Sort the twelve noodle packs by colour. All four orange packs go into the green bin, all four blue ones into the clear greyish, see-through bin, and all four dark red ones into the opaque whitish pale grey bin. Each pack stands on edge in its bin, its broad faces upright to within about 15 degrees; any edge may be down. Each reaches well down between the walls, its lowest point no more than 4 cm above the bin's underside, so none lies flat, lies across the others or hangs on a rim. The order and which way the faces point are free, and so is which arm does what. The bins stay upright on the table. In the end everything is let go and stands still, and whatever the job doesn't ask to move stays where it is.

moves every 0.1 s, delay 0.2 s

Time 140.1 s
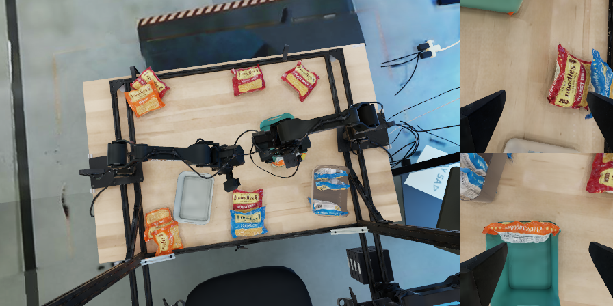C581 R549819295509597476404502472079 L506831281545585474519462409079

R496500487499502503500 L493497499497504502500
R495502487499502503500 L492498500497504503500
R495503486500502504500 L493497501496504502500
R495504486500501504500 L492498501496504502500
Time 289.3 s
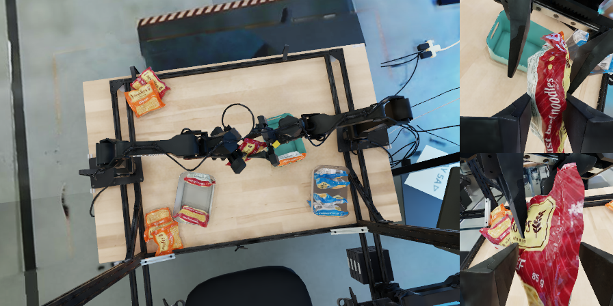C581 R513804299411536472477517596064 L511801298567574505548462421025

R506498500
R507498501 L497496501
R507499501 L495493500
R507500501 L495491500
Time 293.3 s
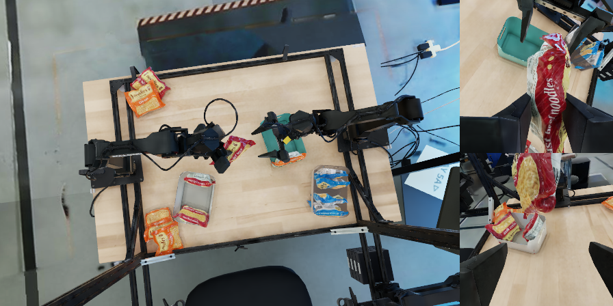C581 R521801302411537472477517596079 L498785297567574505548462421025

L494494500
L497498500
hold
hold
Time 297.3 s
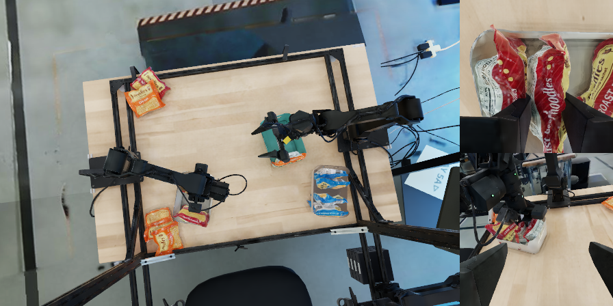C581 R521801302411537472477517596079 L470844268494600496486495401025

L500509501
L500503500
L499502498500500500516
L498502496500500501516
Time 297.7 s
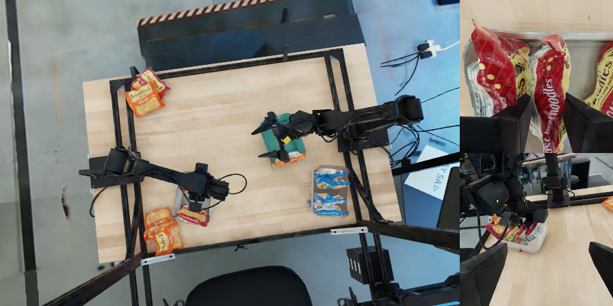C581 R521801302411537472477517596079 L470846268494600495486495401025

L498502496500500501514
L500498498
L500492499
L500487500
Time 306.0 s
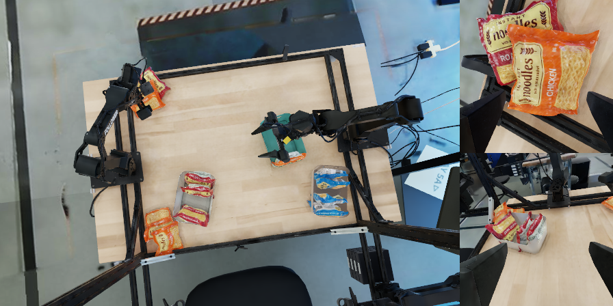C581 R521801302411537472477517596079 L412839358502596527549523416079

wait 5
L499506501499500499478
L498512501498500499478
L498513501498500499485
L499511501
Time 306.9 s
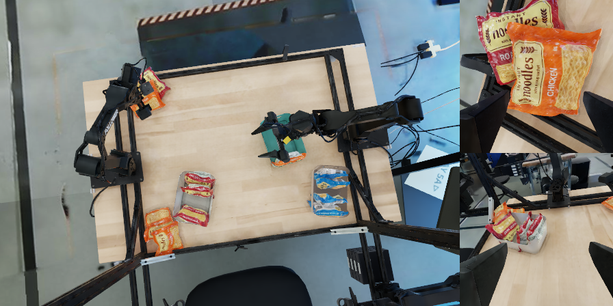C581 R521801302411537472477517596079 L411840358501597526549522416066

L498507501
L499508501499500499478
L499508501499500499478
L499508501499500499487
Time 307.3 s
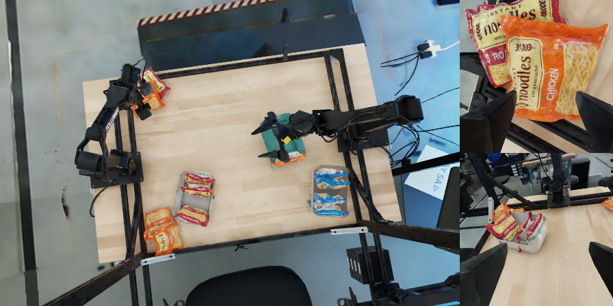C581 R521801302411537472477517596079 L411844358502597525550520416053

L499508501
L499507500
L498506500499500500500
L499505501
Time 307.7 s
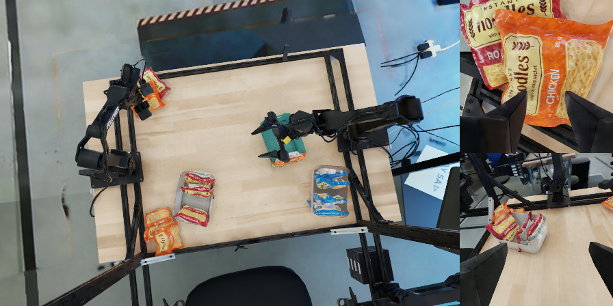C581 R521801302411537472477517596079 L410847359503597524550519416036

L500504501
L500504500
L500505500
L500506500
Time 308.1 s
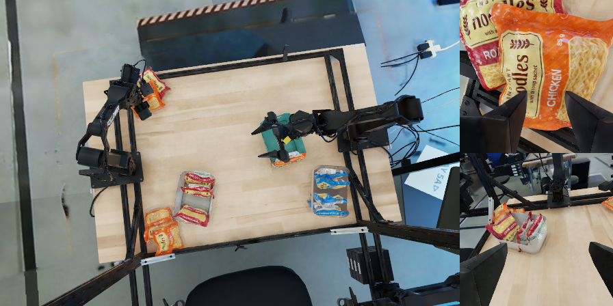C581 R521801302411537472477517596079 L410849359503597523550518415036

L500505500
L500505500
L500505500
L500505500
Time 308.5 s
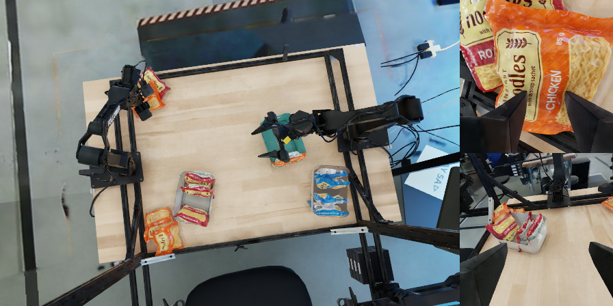C581 R521801302411537472477517596079 L410851359503597523550518415036

L500506499
L500506500
L500504499
L500503499
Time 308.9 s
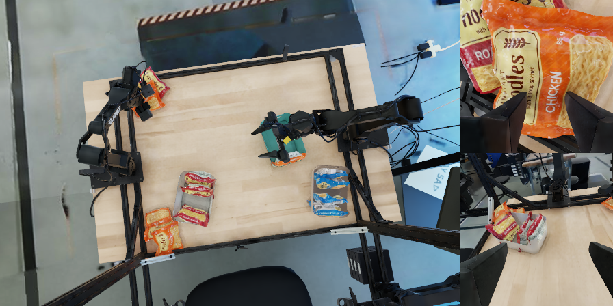C581 R521801302411537472477517596079 L410853359504597523550519415036

L500502499
L500502498
L500502499
L500502499
L500502498
hold
L500502499
hold
L500502499
L500502499
L500502499
L502505495498500499500
L504508491497500499500
L507507488496500498500
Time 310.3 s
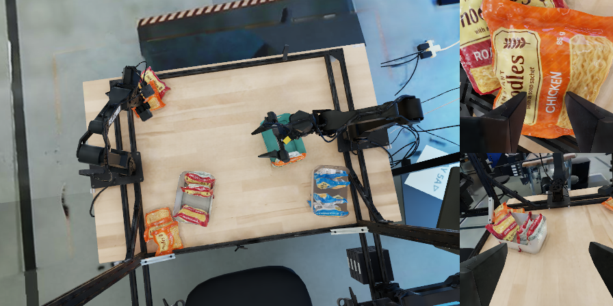C581 R521801302411537472477517596079 L410853359504597524550519415036

L509506485495501498500
L510505483495501498500
L510505482495501498500
L509505483495500498500
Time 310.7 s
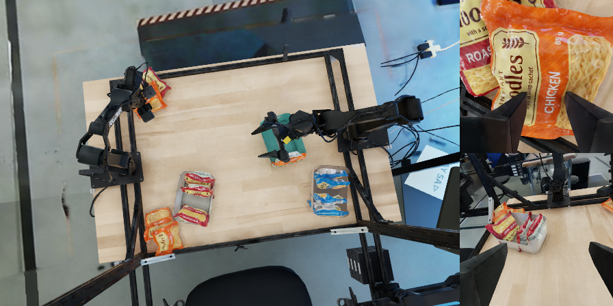C581 R521801302411537472477517596079 L412853357506597523550517415035

L508505483494500498500
L508504484495500498500
L507504485495500498500
L506504486496500499500
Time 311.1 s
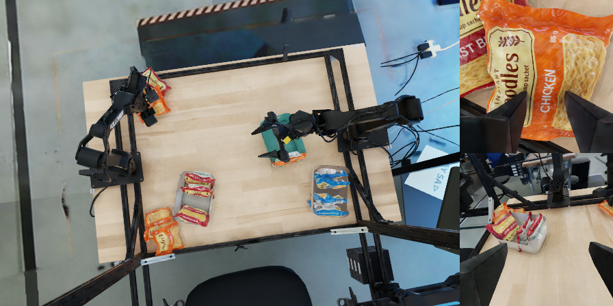C581 R521801302411537472477517596079 L416854352508598518551511415035

L506503488496501499500
L505503489496501499500
L504503490497500499500
L505502491498500499500
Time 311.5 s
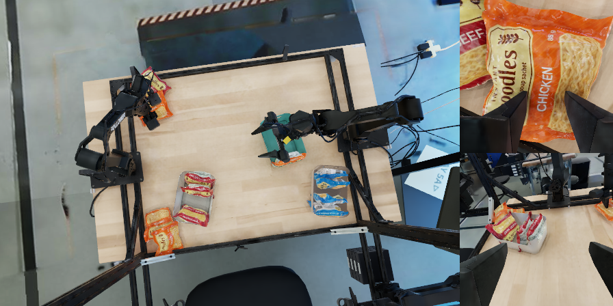C581 R521801302411537472477517596079 L419855348510599514551507414035

L504502491
L503501493498500499500
L503502493497500499500
L503501495
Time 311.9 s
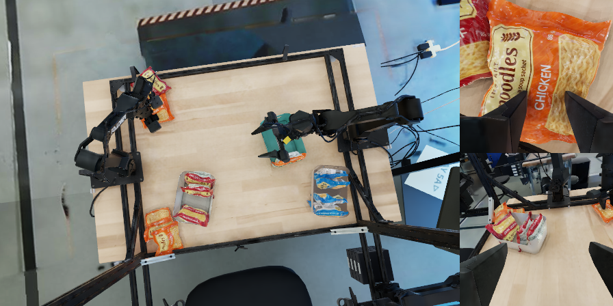C581 R521801302411537472477517596079 L420855345512599511551504414035

L502501495
L502500496499500500500
L502501495
L503501495498500499500
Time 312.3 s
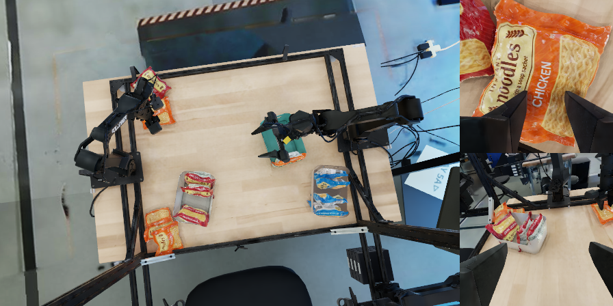C581 R521801302411537472477517596079 L421855343512599509551501414035

L504500496
L503501495
L503501494499501499500
L502501494
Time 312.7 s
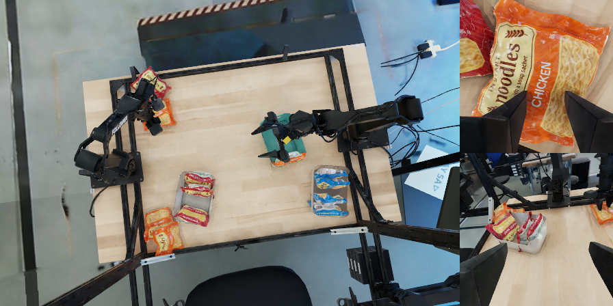C581 R521801302411537472477517596079 L422855341513599507551499414035

L502501495498500499500
L501500498
hold
hold
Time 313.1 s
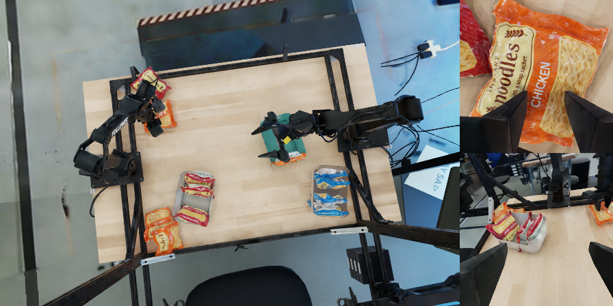C581 R521801302411537472477517596079 L423855340514599506551498414035

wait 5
L506502500
L511502501
L514501502
L514501502
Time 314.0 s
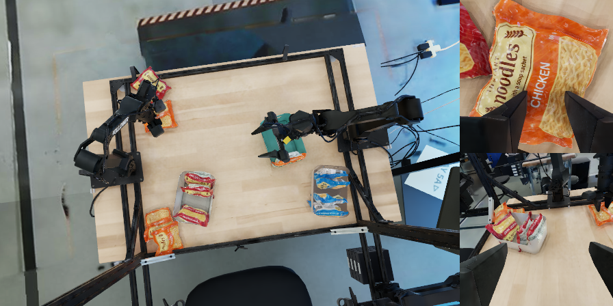C581 R521801302411537472477517596079 L424856340514599505551497414035

L515500502501500499500
L515501501
L515501502
L510500502
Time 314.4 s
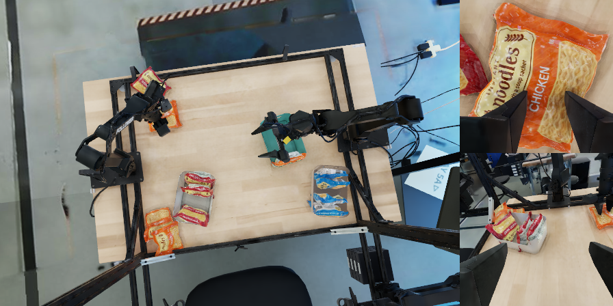C581 R521801302411537472477517596079 L430856340514599506551498414035

L510500501
L512501501500500499500
L515500502
L515500502
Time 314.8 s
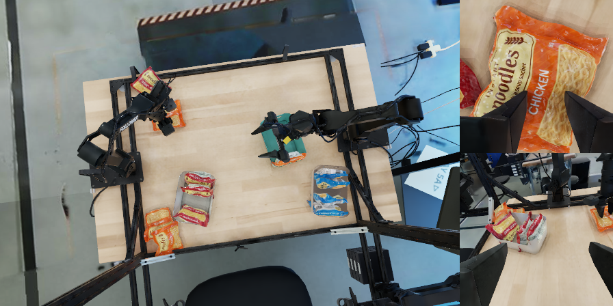C581 R521801302411537472477517596079 L435856341514599506551498414035

L516500502501500499500
L509501501
L509500501
L512500502
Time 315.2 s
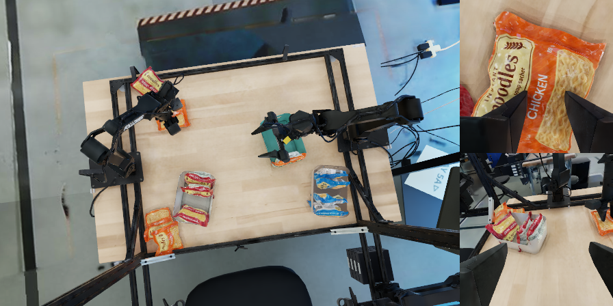C581 R521801302411537472477517596079 L440856342516599507551498414035

L515500502
L515501502500500499500
L515501502
L510500502
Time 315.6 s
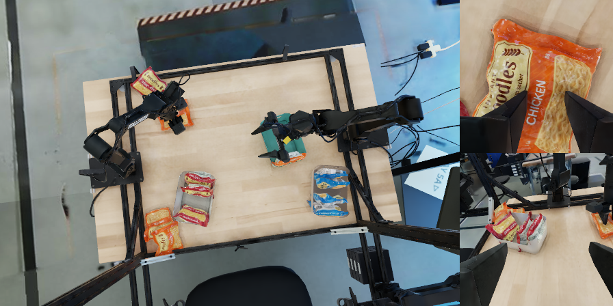C581 R521801302411537472477517596079 L445856343516598507551498414035

L509501501
L512500502501499499500
L515500502
L515500502
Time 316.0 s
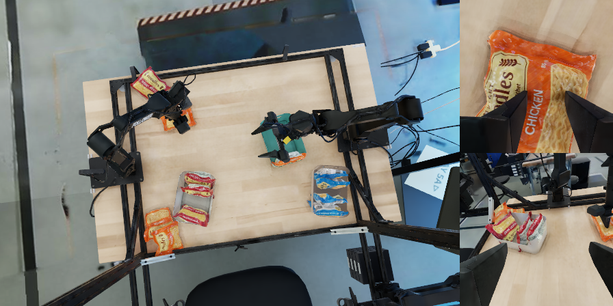C581 R521801302411537472477517596079 L450856343517598508551498414035

L516499502501500499500
L510499501
L510499503
L512499503
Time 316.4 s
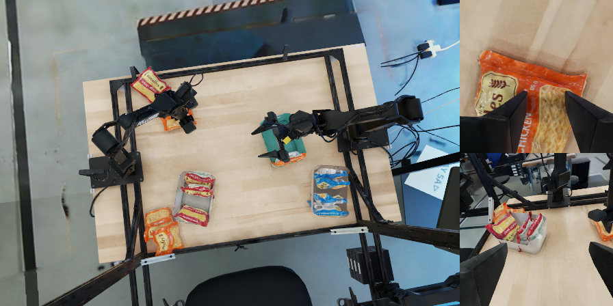C581 R521801302411537472477517596079 L456857344517598508551498414035

L515499502500500499500
L515499502
L515500503501500499500
L510500503
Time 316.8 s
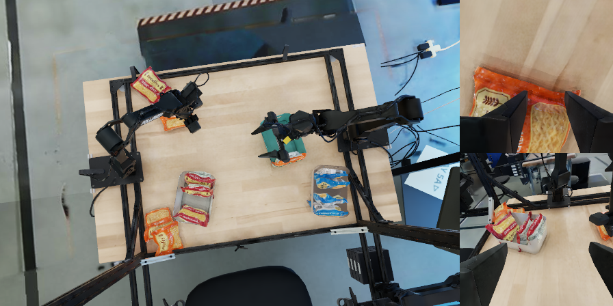C581 R521801302411537472477517596079 L460857345518598508551498414035

L510499502
L513499503
L516499503501500498500
L515500503
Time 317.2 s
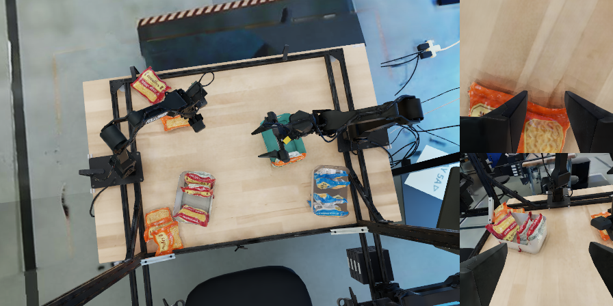C581 R521801302411537472477517596079 L465857346518598509551498414035

L515499503
L510499502
L510499501
L511500502
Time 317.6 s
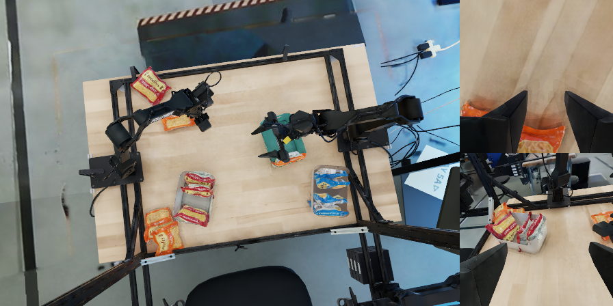C581 R521801302411537472477517596079 L471857346520598510550498414035

L515499503501500499500
L515499503
L515499502500499499500
L511498502
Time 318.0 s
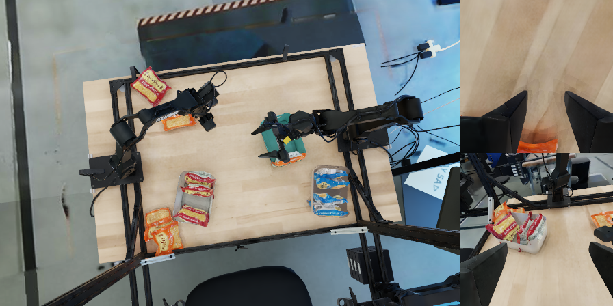C581 R521801302411537472477517596079 L475857347520598510550498414035

L510499502
L512500502501500499500
L515500502
L515500503
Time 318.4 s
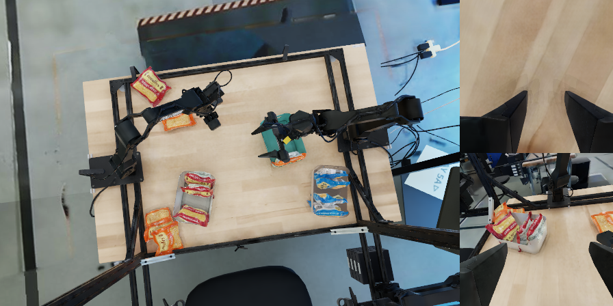C581 R521801302411537472477517596079 L480857348520597510551498414035

L516499503
L510499502
L510499502500500499500
L513499502
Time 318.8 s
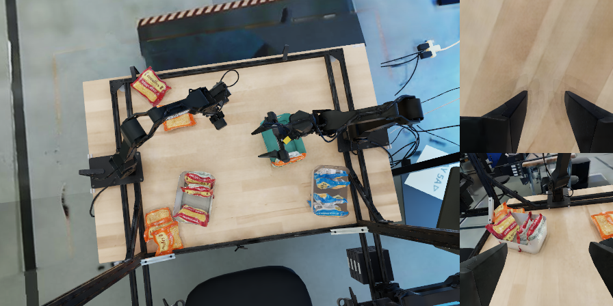C581 R521801302411537472477517596079 L486857348521597511551499414035

L515499503501500498500
L516498503
L514500502
L511499502
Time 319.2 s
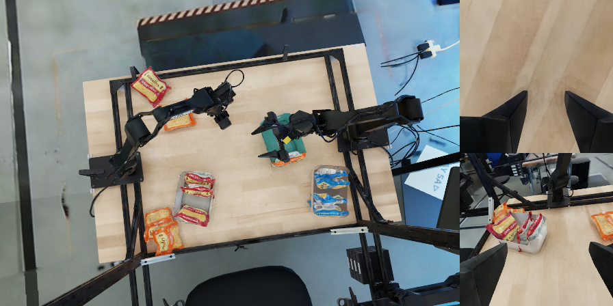C581 R521801302411537472477517596079 L491858349522597511550498414035

L510499502
L512500502
L513498503501500499500
L512499502
